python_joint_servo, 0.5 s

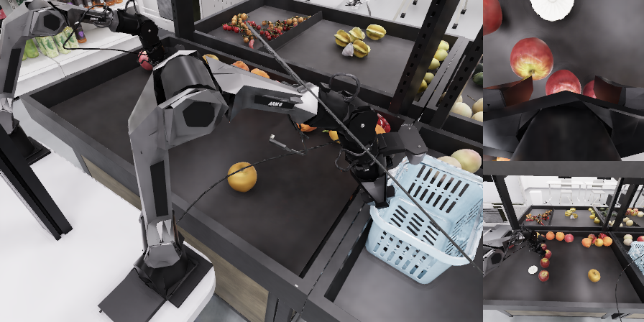R joints -37 100 -70 -8 37 24, 329 -568 220, 32 -36 -88, 81 58 6, 65. L joints -15 130 -98 0 53 24, 471 170 126, 21 -5 -98, 62 78 9, 85. Camera -153 -583 700, 57 42 -70, 58 -81 0
right.servo_j([-0.645, 1.752, -1.214, -0.148, 0.640, 0.411])
right.gripper.move(0.065)
left.servo_j([-0.269, 2.262, -1.714, 0.005, 0.924, 0.411])
left.gripper.move(0.085)

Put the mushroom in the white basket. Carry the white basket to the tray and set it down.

right.servo_j([-0.671, 1.834, -1.337, -0.304, 0.754, 0.825])
right.gripper.move(0.062)
left.servo_j([-0.228, 2.197, -1.458, 0.008, 0.832, 0.776])
left.gripper.move(0.086)
